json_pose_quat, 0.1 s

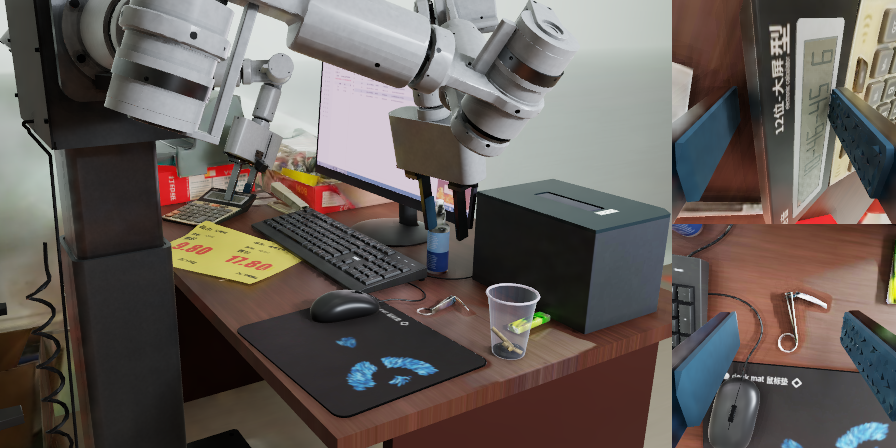R 464 -207 137, 21 5 -98, 16 -99 -1, 56. L 392 496 30, -42 -14 -90, -80 -41 44, 49. Camera -190 -1016 460, 47 83 -30, 87 -49 -1
{"right": {"position": [0.464, -0.207, 0.137], "rotation": [0.015, -0.991, -0.079, -0.107], "gripper": 0.056}, "left": {"position": [0.392, 0.496, 0.030], "rotation": [0.174, 0.827, -0.514, -0.147], "gripper": 0.049}}

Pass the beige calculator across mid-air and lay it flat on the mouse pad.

{"right": {"rotation": [0.015, -0.991, -0.078, -0.107], "gripper": 0.055}, "left": {"position": [0.394, 0.499, 0.029], "rotation": [0.219, 0.827, -0.494, -0.151], "gripper": 0.047}}
